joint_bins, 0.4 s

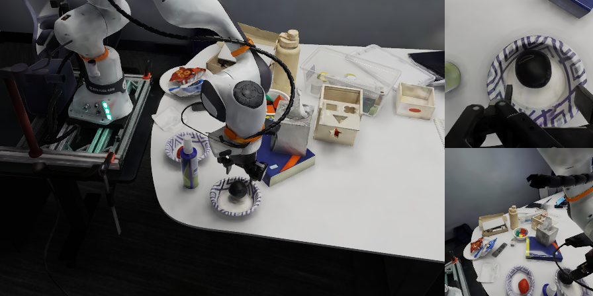R joints -30 29 -8 -111 16 130 63, 476 -333 114, -4 20 -98, 92 -37 -11, 69. Camera 505 -1120 969, -7 72 -69, 99 10 0

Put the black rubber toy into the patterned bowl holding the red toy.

128 129 128 130 127 127 128 200
